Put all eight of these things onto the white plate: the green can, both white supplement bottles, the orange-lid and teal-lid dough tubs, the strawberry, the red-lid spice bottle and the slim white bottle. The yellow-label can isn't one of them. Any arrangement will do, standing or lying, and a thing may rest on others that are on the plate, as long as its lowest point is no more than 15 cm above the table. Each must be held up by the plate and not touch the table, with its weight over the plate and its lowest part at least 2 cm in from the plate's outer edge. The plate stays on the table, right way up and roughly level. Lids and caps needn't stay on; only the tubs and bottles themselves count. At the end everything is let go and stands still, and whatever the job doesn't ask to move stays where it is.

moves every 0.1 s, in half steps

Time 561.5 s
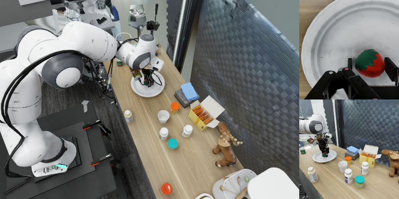C559 R496715410499600498462501593057e427586338

R503482505
R499460503500500500500
R491430504
R484404508
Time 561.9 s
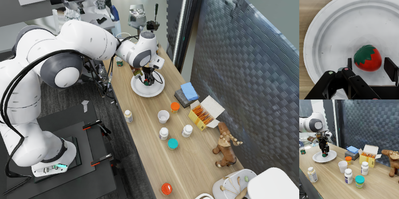C559 R496710411499600498462502593057e426585338

R471396518500500504500
R459398526501502506500
R443414539501502511500
R431428551500502513500
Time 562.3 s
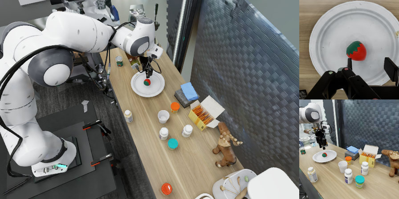C559 R492696415498600496462503592057e421581336

R423448562499502518520
R421462567498502521520
R436476558499502518517
R440488561500502520508
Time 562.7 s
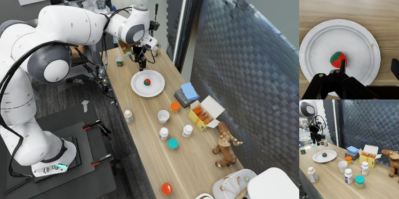C559 R481689422491599493462503592077e419581338

R438498566499504522500
R433502570497504523500
R429506576498502525500
R425508581498502525500
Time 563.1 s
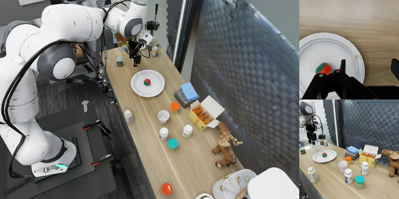C559 R472688430482598489462503592077e420584342

R429508579498502525500
R429508579497504523500
R427508580499504522500
R429508579499504522500
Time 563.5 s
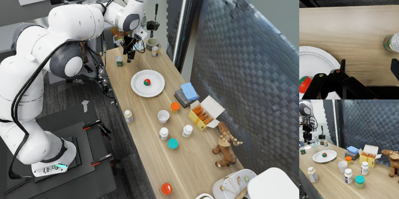C559 R461689439474595486462503592077e421590349

R433508575500504520500
R441508569503504516500
R451508560504502514500
R457506551503502512500
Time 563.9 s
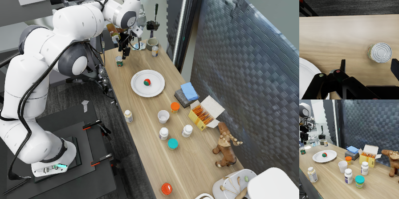C559 R453690447470594484461503592077e421595354

R465502543503504512500
R474500534504504509500
R478502530504504509500
R479504525504504509500
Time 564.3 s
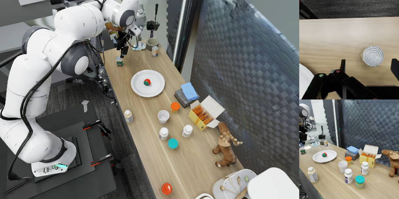C559 R450691450469594484462503592077e421598356

R476508524504504509500
R474508525504504509500
R474508525504502509500
R475508527504502509500
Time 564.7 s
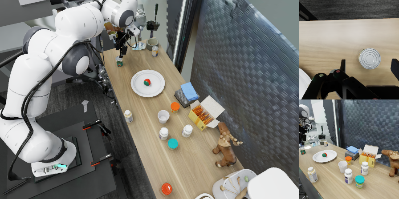C559 R448692452469593484461503592077e421599357

R480506523504504509500
R485502520503504507500
R488500517505504506500
R489498514505504506500
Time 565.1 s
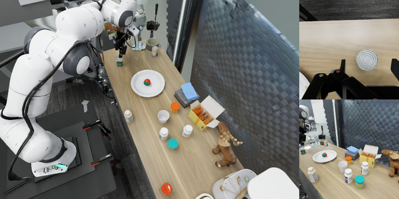C559 R447693453468593483462503592077e421600358

R489498514505502506500
R489498514505502506500
R491498513505502506500
R495500509504502505500
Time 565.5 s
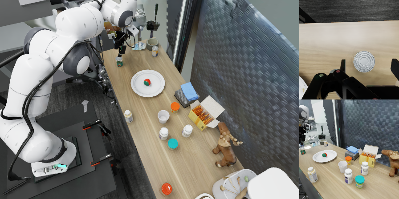C559 R446692454467593485462502593077e421600358

R498502505
R502502504
R503502503
R502502504
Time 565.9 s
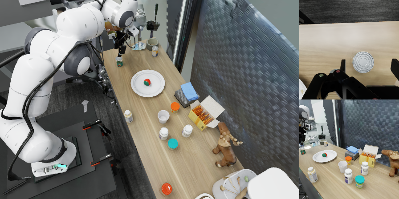C559 R445692454465593485463501593077e421600358

hold
hold
hold
hold
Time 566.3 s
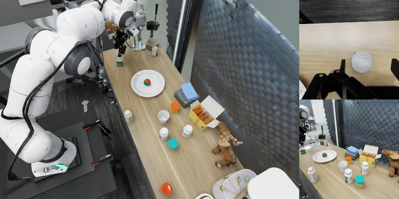C559 R445692454465593486463500593077e421600358

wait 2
R502518499
R505536502502498499500
R504552500
R503564497
